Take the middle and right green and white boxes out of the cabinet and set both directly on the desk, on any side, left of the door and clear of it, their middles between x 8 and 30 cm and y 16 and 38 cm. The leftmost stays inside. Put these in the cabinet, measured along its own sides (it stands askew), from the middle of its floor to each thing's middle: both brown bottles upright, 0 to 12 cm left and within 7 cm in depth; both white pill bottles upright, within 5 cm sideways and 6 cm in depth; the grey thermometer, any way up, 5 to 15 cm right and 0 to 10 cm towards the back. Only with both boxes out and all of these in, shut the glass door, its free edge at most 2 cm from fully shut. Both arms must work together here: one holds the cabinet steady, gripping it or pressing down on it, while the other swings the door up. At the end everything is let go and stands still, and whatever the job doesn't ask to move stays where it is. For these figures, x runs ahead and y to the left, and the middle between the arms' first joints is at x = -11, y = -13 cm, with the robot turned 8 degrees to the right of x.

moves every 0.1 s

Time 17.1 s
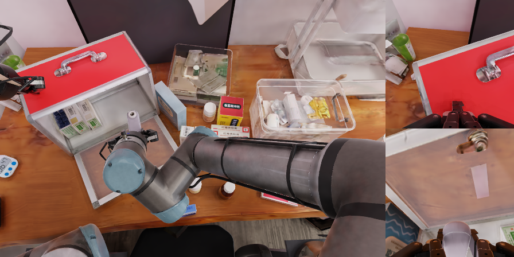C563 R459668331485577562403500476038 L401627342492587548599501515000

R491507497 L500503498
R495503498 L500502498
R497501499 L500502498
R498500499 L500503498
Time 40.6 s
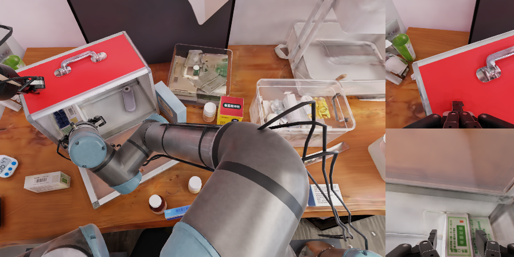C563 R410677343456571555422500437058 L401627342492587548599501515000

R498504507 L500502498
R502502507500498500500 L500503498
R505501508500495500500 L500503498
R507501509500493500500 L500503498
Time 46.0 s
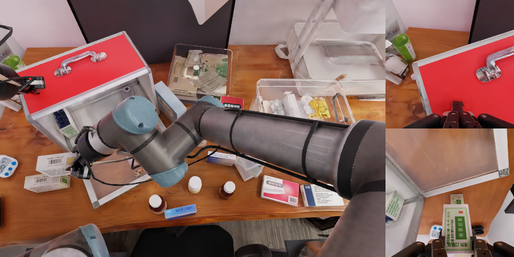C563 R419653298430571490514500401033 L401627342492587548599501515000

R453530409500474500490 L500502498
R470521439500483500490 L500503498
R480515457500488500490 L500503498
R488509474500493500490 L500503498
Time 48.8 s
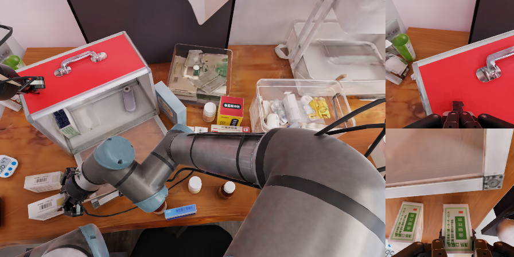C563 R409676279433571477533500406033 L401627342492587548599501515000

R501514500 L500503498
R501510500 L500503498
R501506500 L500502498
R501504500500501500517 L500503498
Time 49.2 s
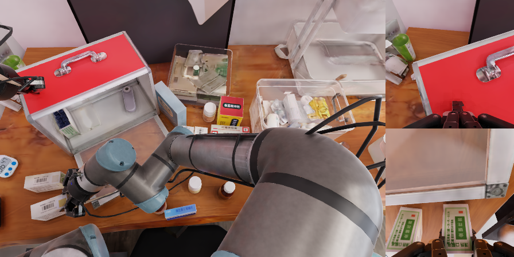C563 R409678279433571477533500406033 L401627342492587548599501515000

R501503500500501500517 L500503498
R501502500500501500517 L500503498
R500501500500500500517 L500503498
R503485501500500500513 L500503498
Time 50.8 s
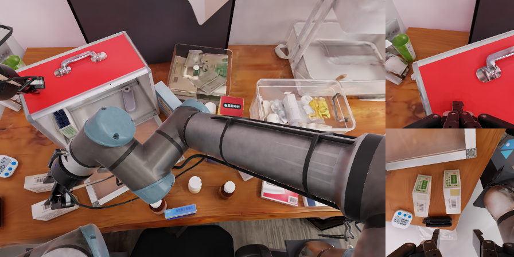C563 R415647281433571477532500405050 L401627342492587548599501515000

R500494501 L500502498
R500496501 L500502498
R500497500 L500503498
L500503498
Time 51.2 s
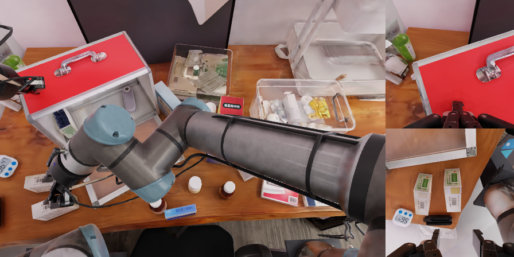C563 R415645281433571477532500405050 L401627342492587548599501515000

L500503498
L500503498
R501502500499501499500 L500503498
R505503500499503497500 L500503498
R511506501499507495500 L500503498
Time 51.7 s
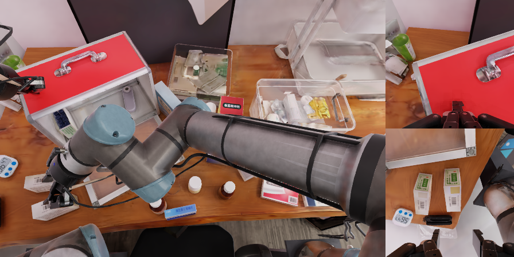C563 R415645281433571478532500405050 L401627342492587548599501515000

R518509501499511492500 L500502498
R527512501499516490500 L500502498
R536514501498521487500 L500502498
R545516502499527485500 L500503498
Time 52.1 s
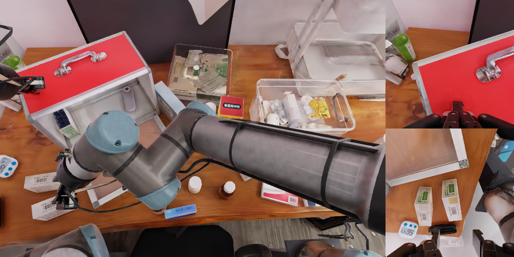C563 R421648281437576485520497402050 L401627342492587548599501515000

R554517504499532484500 L500503498
R563517505500537484500 L500503498
R572517507501541484500 L500503498
R580515508502544485500 L500503498
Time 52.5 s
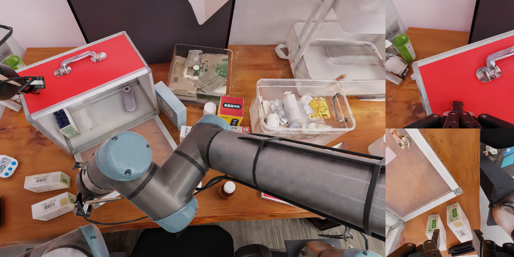C563 R435652283446584501490495401050 L401627342492587548599501515000

R587513510503547487500 L500503498
R594510511505550489500 L500503498
R600507511507551491500 L500503498
R604504512510553494500 L500502498
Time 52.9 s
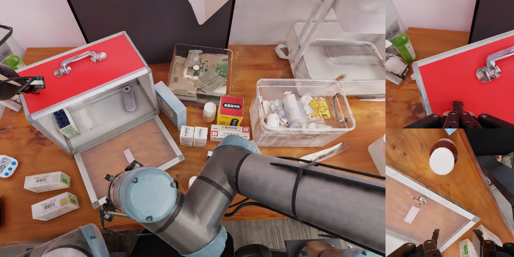C563 R456654285460588524451501413050 L401627342492587548599501515000

R607500512512553497500 L500502498
R609496512514552500500 L500503498
R609492511516551503500 L500503498
R607489509518549505500 L500503498
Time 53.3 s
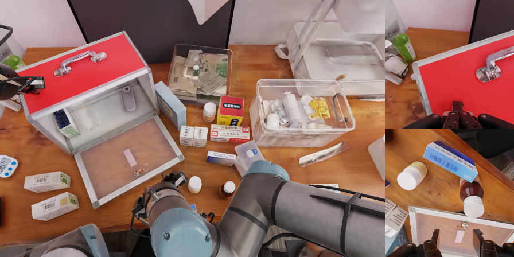C563 R482654288477585547419510442050 L401627342492587548599501515000

R604486508519546507500 L500503498
R600484506520543509500 L500503498
R594483505520539510500 L500503498
R587482503520535511500 L500503498
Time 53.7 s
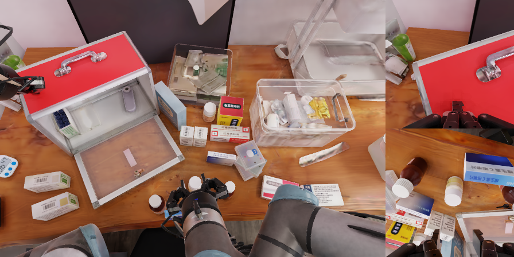C563 R506650290493575566403511477050 L401627342492587548599501515000

R578483502519531511500 L500502498
R569484500518527510500 L500503498
R558486499516522509500 L500503498
R546489499513517507500 L500503498
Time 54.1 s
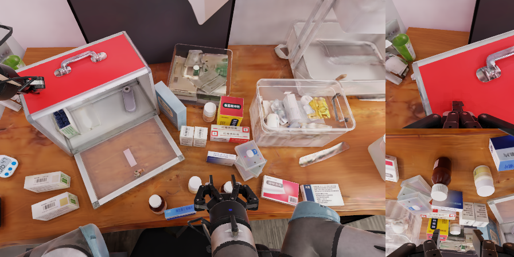C563 R523646290504564577400504502050 L401627342492587548599501515000

R533492499510512505500 L500503498
R521495499506507503500 L500503498
R512497499504504502500 L500503498
R506499499 L500502498
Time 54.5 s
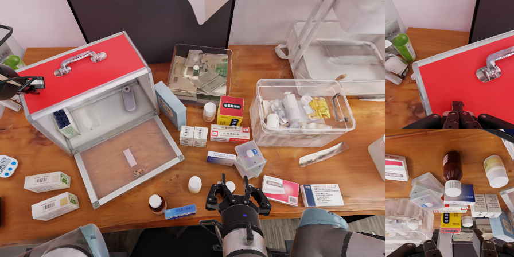C563 R530644290508559580401500510050 L401627342492587548599501515000

R503500499 L500503498
L500503498
L500503498
L500503498
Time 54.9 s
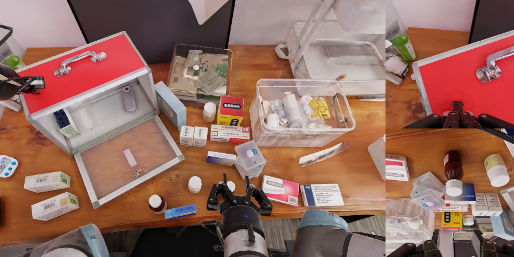C563 R530644289508559581401500511050 L401627342492587548599501515000

L500503498
L500502498
L500503498
L500503498
R500505501500500500505 L500503498
R500511501500500500505 L500503498
R500516501500500500505 L500503498
R500519501499500500505 L500502498
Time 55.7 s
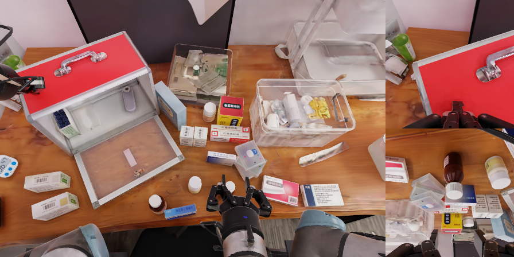C563 R530646289508559581401500510055 L401627342492587548599501515000

R501521501 L500502498
R500522500 L500502498
R500522500 L500503498
R500523500 L500503498
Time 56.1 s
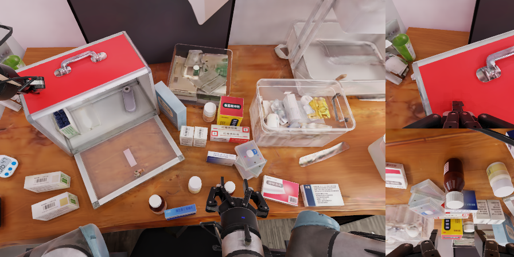C563 R530651289508559580401500510055 L401627342492587548599501515000

R500523500 L500503498
R500523500 L500503498
R501523501 L500503498
R501523501 L500503498
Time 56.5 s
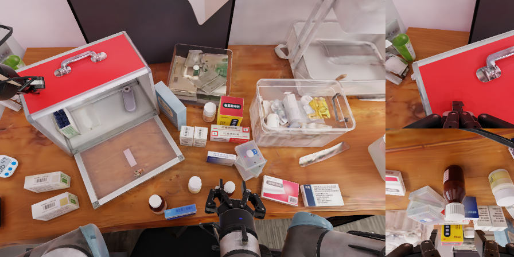C563 R530657289508559580401500510055 L401627342492587548599501515000

R500523501 L500502498
R500523501 L500502498
R500523500 L500503498
R500523500 L500503498
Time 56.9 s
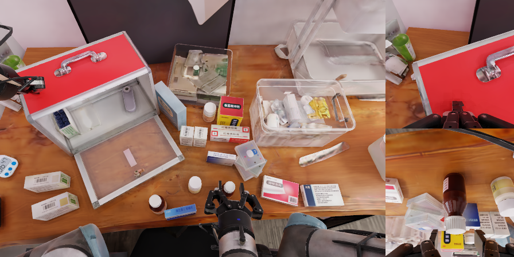C563 R530662290508559580401500510055 L401627342492587548599501515000

R500522500 L500503498
R500522500 L500503498
R500522500 L500503498
R500523500 L500503498
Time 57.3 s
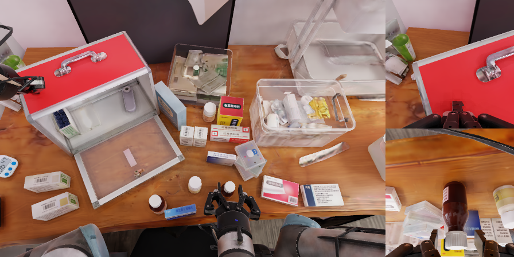C563 R530668289508559580401500511055 L401627342492587548599501515000

R500523500 L500503498
R500523500 L500503498
R500522500 L500502498
R500522501 L500503498
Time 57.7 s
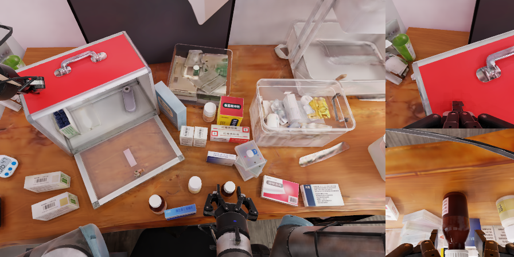C563 R530673289508559580401500511055 L401627342492587548599501515000

R500518501 L500503498
R500516500 L500503498
R500511500 L500503498
R500507500 L500503498
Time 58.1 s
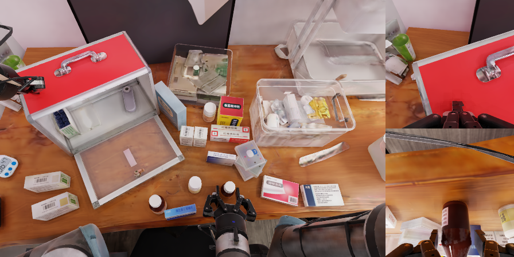C563 R530677289508559580401500510055 L401627342492587548599501515000

R500504500500500500460 L500503498
R500502500500500500460 L500502498
R500501501500500500460 L500502498
L500503498
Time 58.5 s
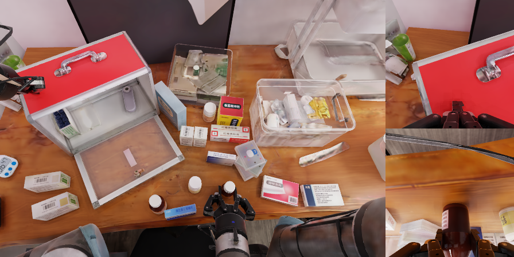C563 R530678290508559580401500510041 L401627342492587548599501515000

R500499501500500500460 L500503498
R500499500500500500460 L500503498
R500485500500500500460 L500503498
R500471500 L500503498
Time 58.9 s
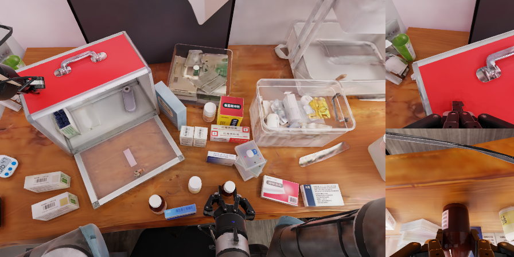C563 R530677290508559580401500510041 L401627342492587548599501515000

R500451500 L500503498
R500435500 L500503498
R500432500 L500502498
R501434500 L500502498
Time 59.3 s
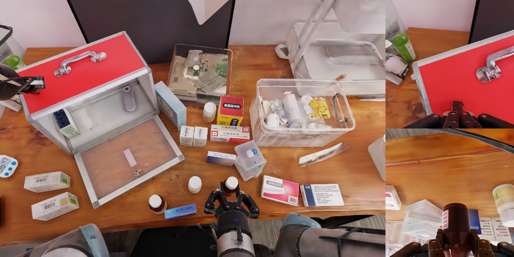C563 R530664290508559580401500510041 L401627342492587548599501515000

R501451500 L500503498
R501467500 L500503498
R501481500 L500503498
R500490500 L500503498
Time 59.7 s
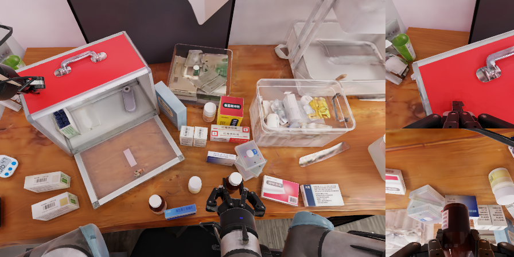C563 R530655290508559580401500510041 L401627342492587548599501515000

R500494500 L500503498
R500497500 L500503498
L500503498
L500502498
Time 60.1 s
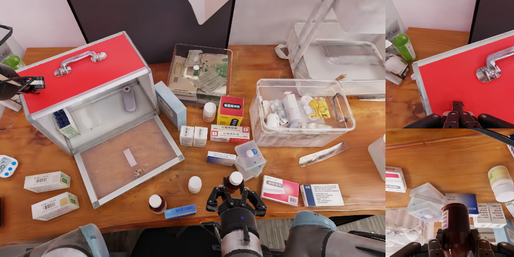C563 R530654290508559580401500510041 L401627342492587548599501515000

L500503498
R494501502 L500503498
R478500508498497500490 L500503498
R453499518496493500490 L500503498
R424498529494487500490 L500503498
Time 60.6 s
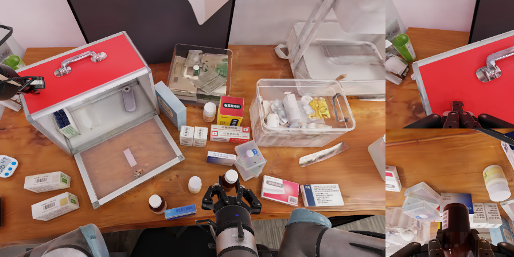C563 R526654291506560580400500508041 L401627342492587548599501515000

R394498542493482500490 L500503498
R368499554492477501490 L500503498
R391500545494480501490 L500502498
R378502553495477501490 L500502498
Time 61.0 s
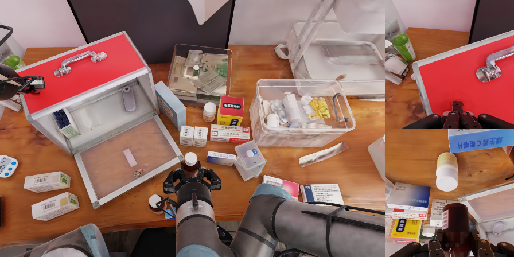C563 R499653302494565576400499492041 L401627342492587548599501515000

R368506560497474501490 L500503498
R394505550498479501490 L500503498
R382509558500475502490 L500503498
R377513563502473502490 L500503498
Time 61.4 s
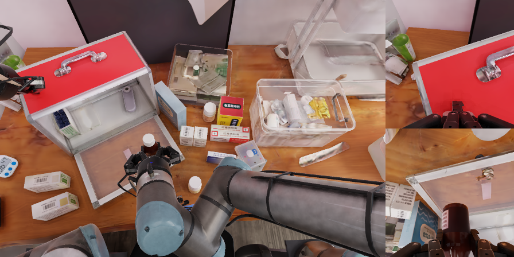C563 R471654316478566572404498473041 L401627342492587548599501515000

R402511550502478502490 L500503498
R398514555504476502490 L500503498
R402516554506476502490 L500503498
R405518554507476502490 L500503498
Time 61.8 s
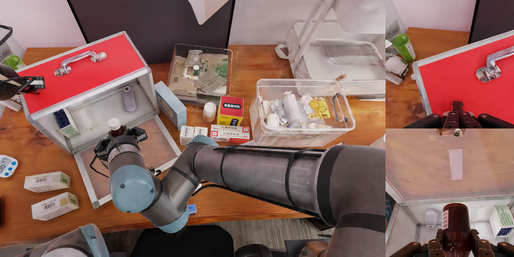C563 R446657329463564568411497454041 L401627342492587548599501515000

R416517549508478501490 L500503498
R436515538507482501490 L500503498
R458511525505488501490 L500503498
R476507515503493500490 L500502498
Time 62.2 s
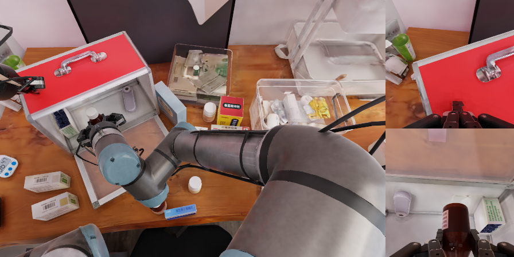C563 R429660339452559565419499441041 L401627342492587548599501515000

R488505508501496500490 L500503498
R495503504 L500503498
R498502502 L500503498
R499502501 L500503498
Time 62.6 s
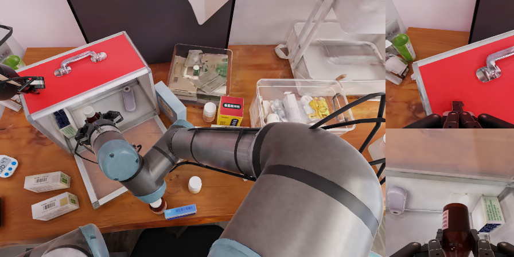C563 R427661341451559564421500439041 L401627342492587548599501515000

L500503498
L500503498
L500503498
L500502498
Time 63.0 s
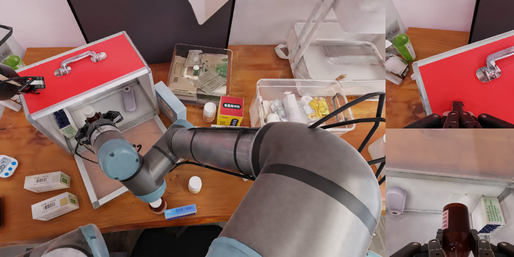C563 R427661341450559564421500439041 L401627342492587548599501515000

L500502498
L500503498
R498503503 L500503498
R495506507 L500503498
R492508510 L500503498
R490510513 L500503498
R489510514 L500503498
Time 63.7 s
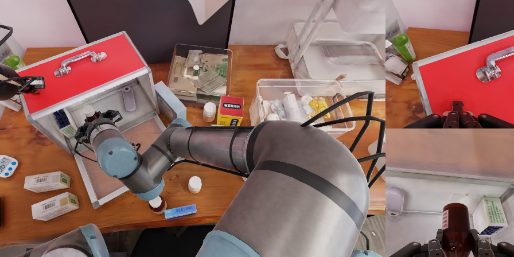C563 R425663343451559564421500439041 L401627342492587548599501515000

R488511515 L500502498
R488510516 L500503498
R488510516 L500503498
R487510516 L500503498
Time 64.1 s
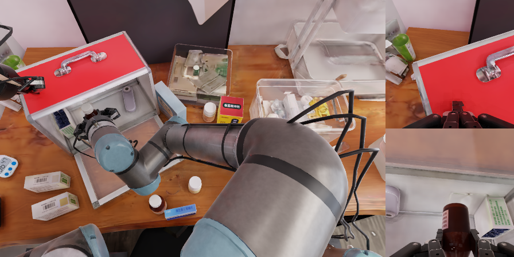C563 R422665346451559564421500439041 L401627342492587548599501515000

R487510516 L500503498
R487510516 L500503498
R487510516 L500502498
R487510516 L500503498
